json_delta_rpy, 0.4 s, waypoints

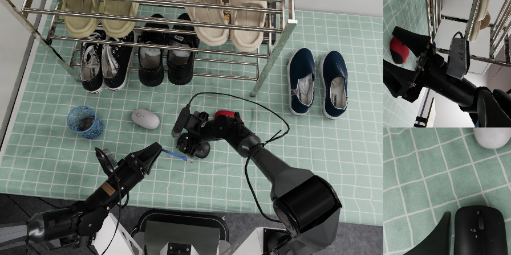R 297 16 70, 10 52 -85, 96 -28 -6, 84. L 211 78 227, 79 -59 -16, 19 0 98, 6. Camera 75 -18 869, 30 2 -95, 10 -100 1

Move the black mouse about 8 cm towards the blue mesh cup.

{"right": {"position": {"x": -43.7, "y": -99.7, "z": 15.3}, "rotation": {"roll": 2.4, "pitch": -3.0, "yaw": -2.3}, "grip": 0.85}, "left": {"grip": 0.00}}
